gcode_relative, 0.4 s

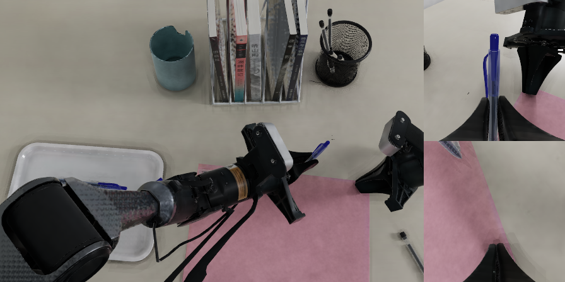R 291 -243 15, -4 69 -73, 80 -41 -43, 0. L 305 -135 84, 40 -83 -38, -91 -42 -3, 7. Camera 3 -4 853, 40 2 -92, 1 -100 -2

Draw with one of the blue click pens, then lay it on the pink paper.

T2 G91 G1 X-8.2 Y-0.8 Z-4.9 A-0.2 B0.0 C-0.7 S0.0
